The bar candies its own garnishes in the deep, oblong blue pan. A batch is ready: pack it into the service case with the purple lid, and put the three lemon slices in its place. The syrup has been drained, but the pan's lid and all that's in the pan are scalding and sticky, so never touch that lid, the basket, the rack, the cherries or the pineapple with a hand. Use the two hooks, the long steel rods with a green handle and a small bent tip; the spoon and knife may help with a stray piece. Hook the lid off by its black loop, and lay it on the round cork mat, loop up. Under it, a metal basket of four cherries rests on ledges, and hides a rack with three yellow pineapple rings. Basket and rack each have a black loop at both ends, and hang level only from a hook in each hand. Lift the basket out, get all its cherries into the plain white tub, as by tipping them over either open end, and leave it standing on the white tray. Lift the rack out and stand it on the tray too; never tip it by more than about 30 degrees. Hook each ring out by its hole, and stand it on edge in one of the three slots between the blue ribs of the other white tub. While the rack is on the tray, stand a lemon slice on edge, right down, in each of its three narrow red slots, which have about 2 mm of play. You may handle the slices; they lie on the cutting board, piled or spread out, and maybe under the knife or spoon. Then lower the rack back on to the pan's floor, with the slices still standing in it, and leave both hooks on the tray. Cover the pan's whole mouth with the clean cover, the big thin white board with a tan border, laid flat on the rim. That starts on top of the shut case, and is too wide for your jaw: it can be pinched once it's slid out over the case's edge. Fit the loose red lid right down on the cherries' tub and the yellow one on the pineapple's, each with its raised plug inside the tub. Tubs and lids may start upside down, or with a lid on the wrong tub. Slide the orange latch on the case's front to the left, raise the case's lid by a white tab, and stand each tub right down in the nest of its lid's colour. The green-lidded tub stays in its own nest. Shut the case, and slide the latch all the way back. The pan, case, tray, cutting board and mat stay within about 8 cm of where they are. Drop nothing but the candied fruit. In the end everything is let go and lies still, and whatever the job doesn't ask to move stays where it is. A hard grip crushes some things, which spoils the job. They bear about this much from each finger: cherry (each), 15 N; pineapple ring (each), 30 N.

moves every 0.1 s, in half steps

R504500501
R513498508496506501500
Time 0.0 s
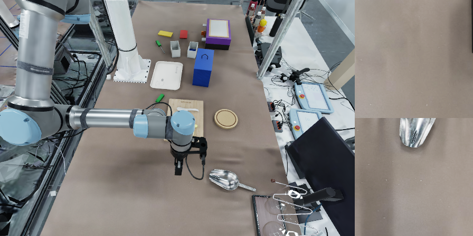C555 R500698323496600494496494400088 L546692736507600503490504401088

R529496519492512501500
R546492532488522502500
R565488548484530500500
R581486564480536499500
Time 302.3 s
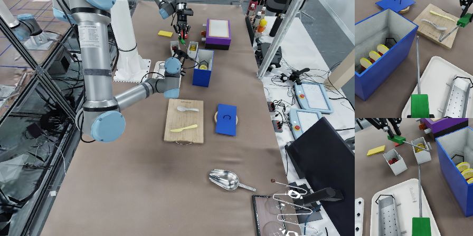C555 R496698478504570571589529466027 L508697562501577436410473465026

R485550506500478482490 L485544490502524484490
R485548508500478482490 L487542490502522484490
R485548508500478482490 L487542490500522484490
R485548508500476482490 L486544488500522484490
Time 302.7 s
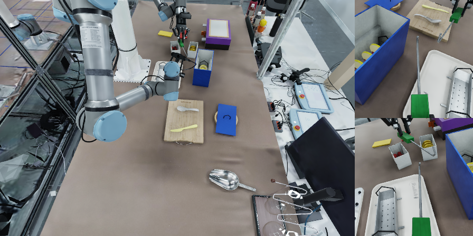C555 R494704479503570571595521475027 L506704560500578437405480475026

R485548508500476482490 L486544488500522484490
R485546508500478484490 L486544488502522484490
R485546510500478484490 L486544488502522484490
R485548510500478484490 L486544488502522484490
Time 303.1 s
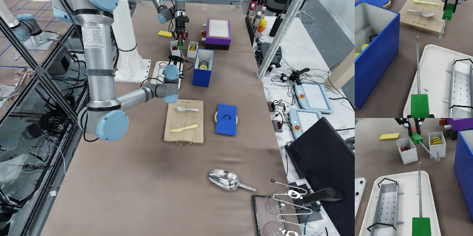C555 R493710480501570571598514485027 L504709559500578437402487483026

R485548510500478484490 L486544488500522484490
R485548510500478484490 L486542488500522484490
R485546512500480486490 L488542483500520486490
R488546516498482486490 L488542481500518488490
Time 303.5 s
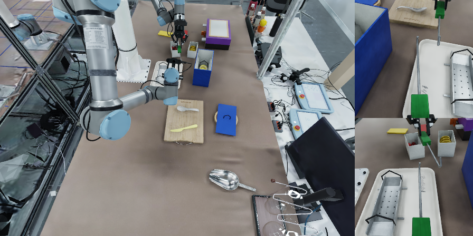C555 R491715481500570571600507493027 L503714558499578438401493492026

R488546518498484488490 L489542479500516488490
R490544519498486488490 L489540479501514490490
R493544521499490492490 L491540475501512492490
R495542525501492494490 L493538473501508494490
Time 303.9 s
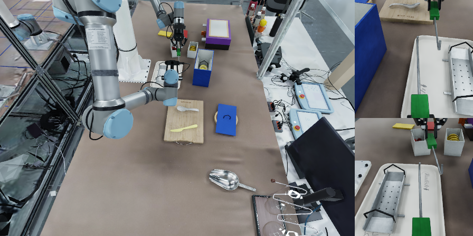C555 R490720483499570571600502499027 L502720556499579438400497498026

R495542527501494496490 L494538470499506496490
R498540529499494496490 L496536470499506496490
R498540531 L496536468
R498538532 L496536466
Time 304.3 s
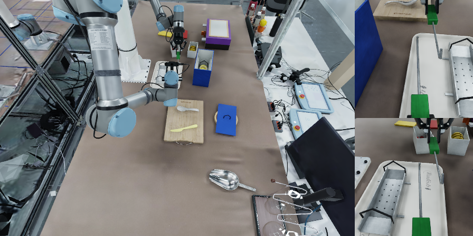C555 R490725486499570571600501501027 L501724552499579438400499500026

R500538532 L495534464
R500538532 L498534466
R499530524 L498524472
R499528524 L499522474
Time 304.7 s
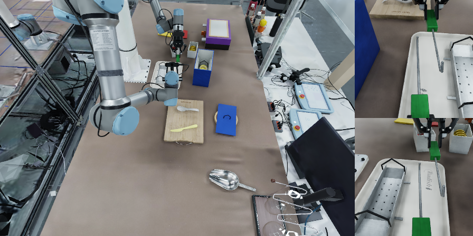C555 R490729490499571571600500502027 L501728549498579438400499501026

R499526522 L499522476
R499524522 L499522476
R499524522 L499522476
R499522520 L499520478
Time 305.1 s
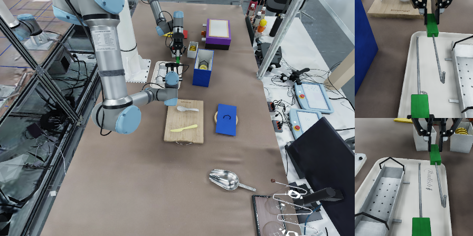C555 R490732493499571571600500502027 L500731546498579438400499501026

R498522518 L497518478
R500518516 L498514482
R500518514 L498512484
R500516514 L498512484
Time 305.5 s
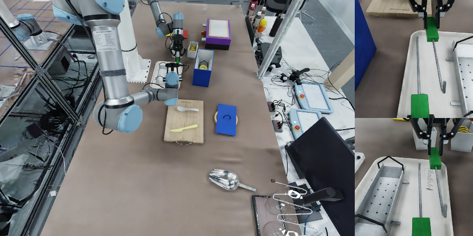C555 R491734495499571571600500502027 L500733544498579438400499501026

R500516512 L500510486
R498514512 L500510486
R498514512 L500510488
R497512510 L500508488
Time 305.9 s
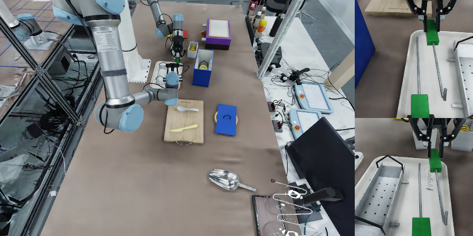C555 R491735496499571571600500502027 L500735543498579438400499501026

R497512510 L498508488
R499510508 L499506490
R499510508 L499506490
R499508506 L499504490
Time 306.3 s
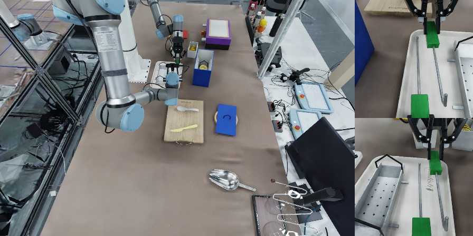C555 R491737497499571571600500502027 L500736542498579438400499501026

R499508506 L501504492
R497508506 L501504492
R497508506 L501504492
R497508506 L499504492
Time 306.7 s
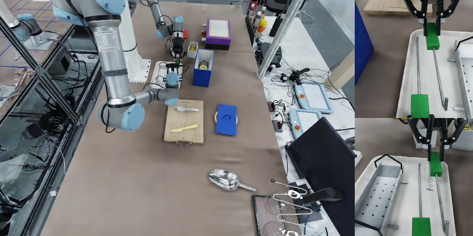C555 R491737498499571571600500502027 L500737541498579438400499501026

R497508506 L499504492
R499508506 L499504492
R499508506 L499504492
R499508506 L501504492
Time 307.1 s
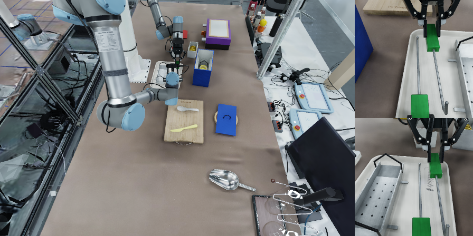C555 R491738498499571571600500502027 L500737540498579438400499501026

R499506506 L501502492
R499506504 L501502494
R496504502 L499500494
R496504502 L499500496
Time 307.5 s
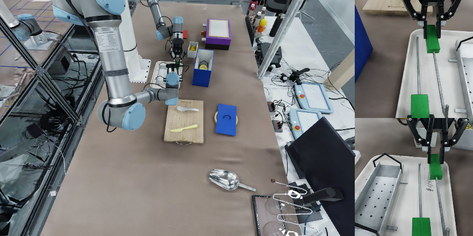C555 R491738499498571571600500502027 L500738540499579438400499501026

R496502501
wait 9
R500506500 L500504500
R500510500 L500510500
R502514500 L500514500
R502516502 L500516500
R502514502 L500516502
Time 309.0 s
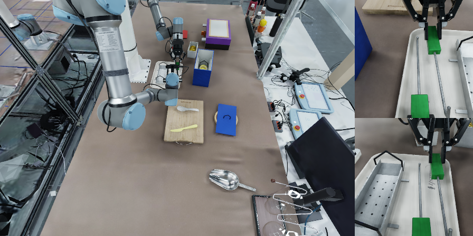C555 R490740499498571571600500502027 L500739539499579438400499501026

R502514502 L500514502
R502512502 L500512502
R502510502 L498512500
R502510504 L498510500
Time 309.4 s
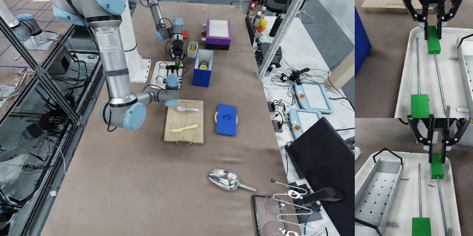C555 R490742499498571571600500502027 L500740540499579438400499501026

R502508504 L498510500
R502508504 L500510500
R500508502 L500508500
R500508502 L500508500
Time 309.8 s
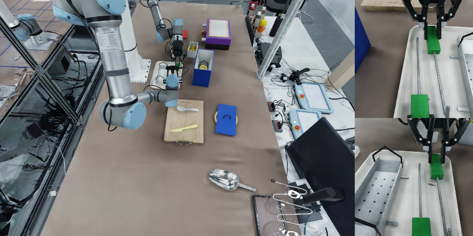C555 R490743499498571571600500502027 L500742540499579438400499501026

R500508502 L500508500
R502508502 L500508500
R502508502 L500508500
R502508502 L500508500
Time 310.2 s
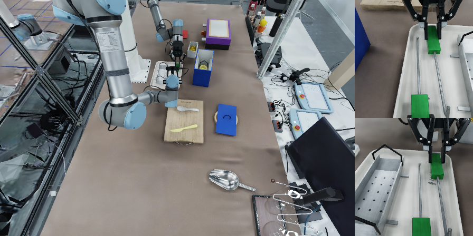C555 R490744499498571571600500502027 L500743540499579438400499501026

R502508502 L500508500
R502508502 L500508502
R502506502 L500508502
R502504504 L500506500
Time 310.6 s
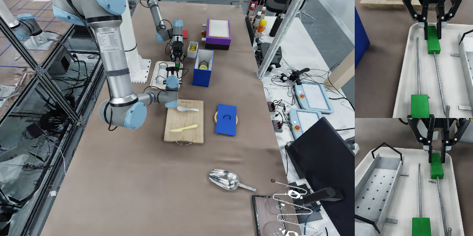C555 R490745499498571571600500502027 L500744540499579438400499501026

hold
hold
hold
hold
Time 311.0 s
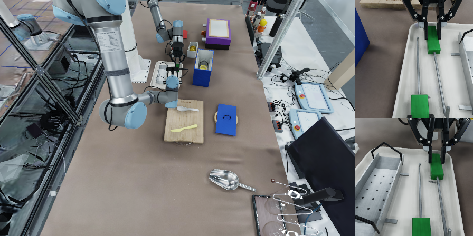C555 R490745499498571571600500502027 L500744540499579438400499501026

R500500502500500500519 L500500500500500500514
R500500500500500500519 L500500500500500500511
R500500500500500500519 L500500502500500500511
R500500500500500500519 L500500502500500500511
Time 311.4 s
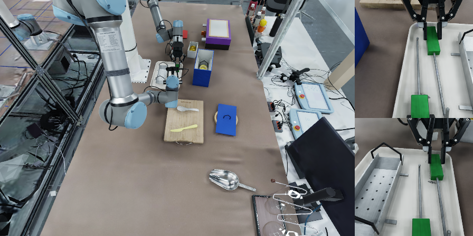C555 R491745499498571571600500502037 L500744540499579438400499501032

R500500500500500500516 L500500502500500500510
hold
hold
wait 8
R500458498 L500456500
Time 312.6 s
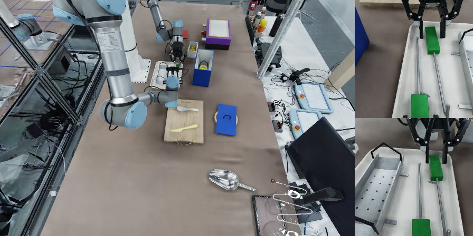C555 R491745499498571571600500502045 L500744540498579438400499501037

R500416498 L500416500
R500384482 L502384516
R500364466 L504366532
R497354446 L505356554
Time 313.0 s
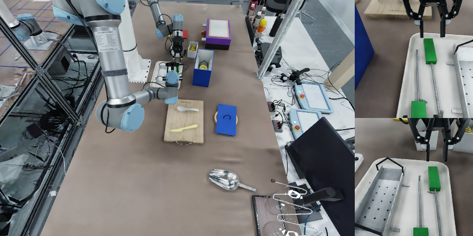C555 R490735498498571571600500502045 L500734541498578438400499501037

R495350430 L507352570
R496348418 L506350580
R495346412 L507348586
R495384432 L505386568
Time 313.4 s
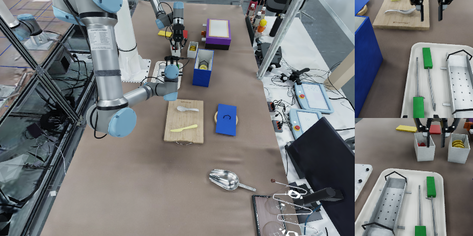C555 R490717490498571571600500502045 L500716549498578438400499501037

R496420452 L504422546
R496454472 L501456526
R498476486 L502478514
R501488492 L501490506
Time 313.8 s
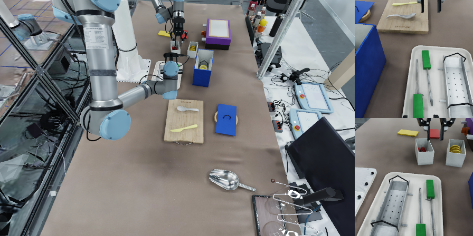C555 R489708485498571571600500502045 L501707554498578438400499501037

R501494496 L501496504
R502496498
hold
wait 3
L520470514504494501500
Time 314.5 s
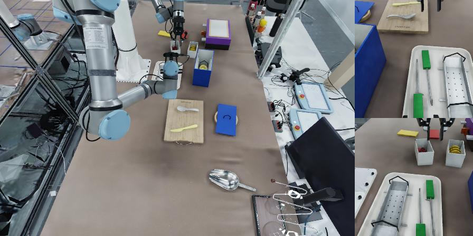C555 R489707484498571571600500502045 L501707555498579438400499501037

L538440527506488503500
L553412540511484505500
L565394548511480505500
L569384554513480504500
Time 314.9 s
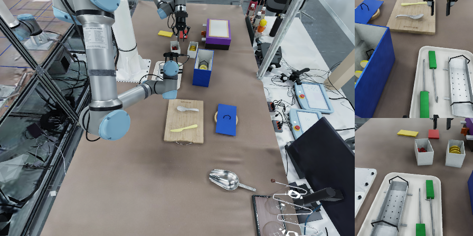C555 R489707484498571571600500502045 L506699558500580441400498496037

L572380555513478506500
L554408544511484505500
L538436529506488503500
L520462516504494501500
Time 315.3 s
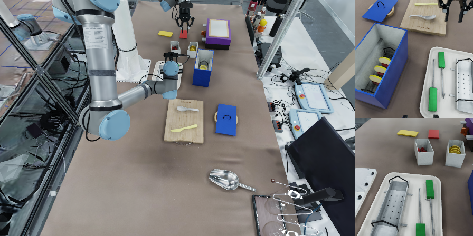C555 R489707484498571571600500502045 L514686564503583445401496488037

L511480507
L504490501
L502496500
hold
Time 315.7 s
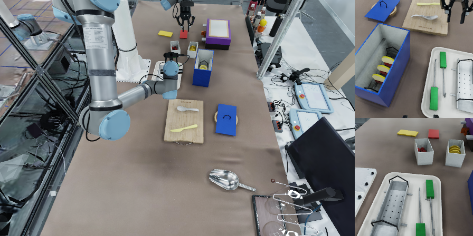C555 R489707484498571571600500502045 L515684565504584446401496487037

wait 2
L510506501500496502500
L542524511504488503500
L590554527511474507500
L649586550517458510500
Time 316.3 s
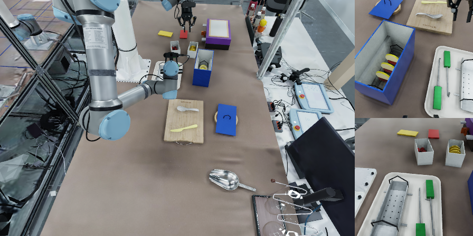C555 R489707484498571571600500502045 L519687566505585447402495483037

L705612577524442515500
L676594568520450512500
L709604594524440515500
L742606625526428517500
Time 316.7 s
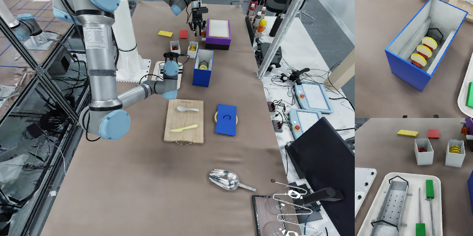C555 R489707484498571571600500502045 L539698573511589456407493464037

L699586608522440513500
L729586640524428515500
L669560610518446512500
L700562646520432514500
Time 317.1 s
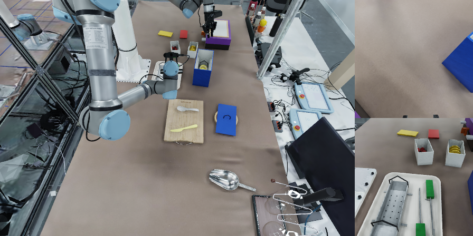C555 R489707484498571571600500502045 L568709590516594470423493437037

L721558682520420514500
L681544655516434512500
L692538683516424512500
L687528700516420512500
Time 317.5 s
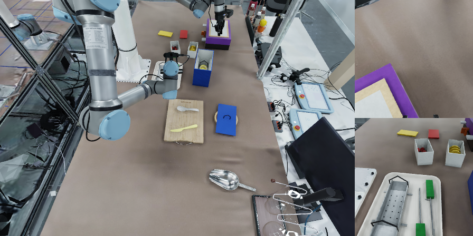C555 R489707484498571571600500502045 L588715606518596481442494419037

L645518661513436508500
L641510672513434508500
L624502668511438509500
L609498660509442507500
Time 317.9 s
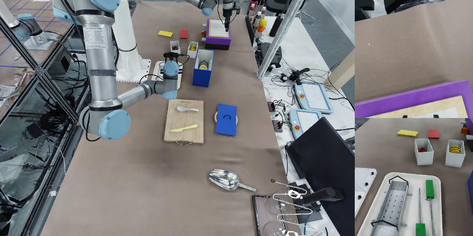C555 R489707484498571571600500502045 L607717627518598491468498405037

L585496630507452507500
L556496590504466503500
L533498554502480504500
L518498528502490502500
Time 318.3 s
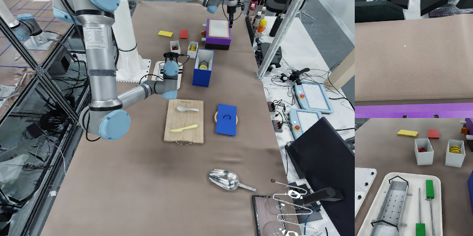C555 R489707484498571571600500502045 L617717642516599497486500401037

L508500513
L505500507
L502500504
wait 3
L500504502
L500508502
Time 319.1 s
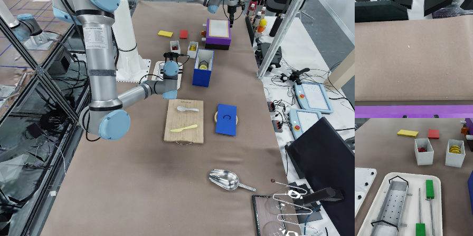C555 R489707484498571571600500502045 L618717643516599498488500401037

L500512502
L500514500
L498516498
L498518496
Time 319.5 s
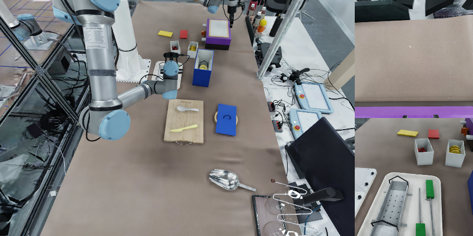C555 R489707484498571571600500502045 L618718644516599498488500401037

L498518496
L498516496
L498514496
L498514496
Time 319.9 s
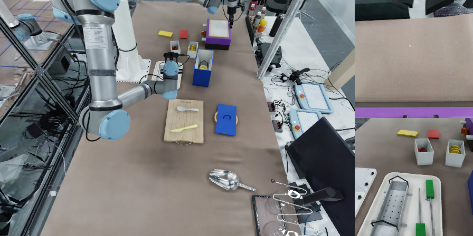C555 R489707484498571571600500502045 L618719644516599498488500401037

L498512496
L498512496
L498512496
L498512496
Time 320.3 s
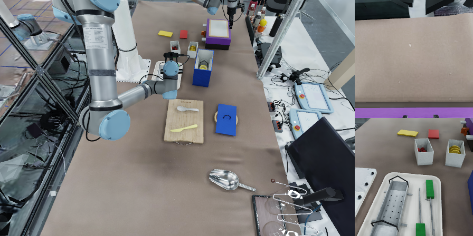C555 R489707484498571571600500502045 L618720644516599498488500401037

L498512496
L498512496
L498512496
L498512496
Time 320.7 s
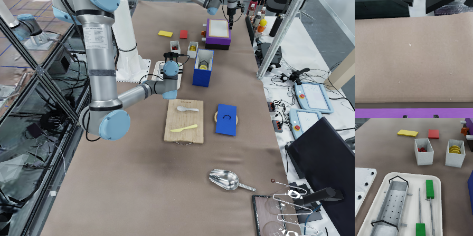C555 R489707484498571571600500502045 L618721644516599498488500401037

L498510496
L498508496
L497508494
L497506494
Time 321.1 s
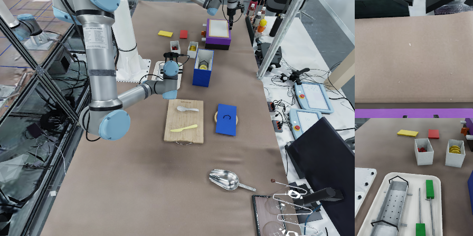C555 R489707484498571571600500502045 L618722644516599498488500401037

L498504496
L498504496
L498502498
hold
L488502500
L476502501
L466502502
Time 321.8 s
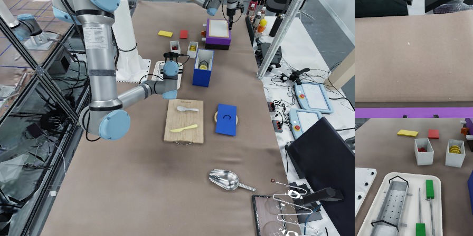C555 R489707484498571571600500502045 L617722644516599498488500401037

L458502505
L464502505
L464502505
L466502504
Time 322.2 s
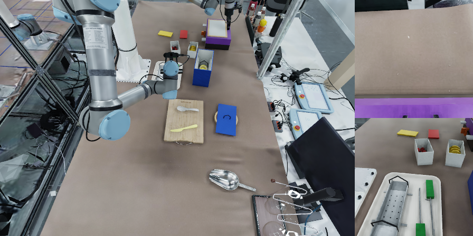C555 R489707484498571571600500502045 L613722644516599498488500401037

L468502504
L470502504
L470502504
L472502504
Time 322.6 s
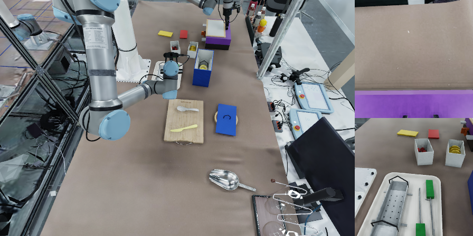C555 R489707484498571571600500502045 L609722645516599498488500401037

L474502503
L476502503
L478502505
L478502505
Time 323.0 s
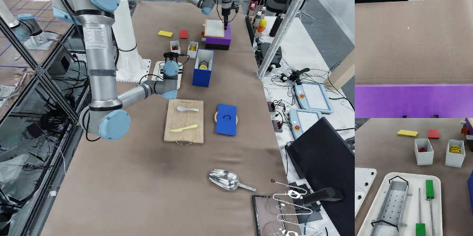C555 R489707484498571571600500502045 L607722645516599498488500401037

L480502504
L482502502
L484502502
L486502502
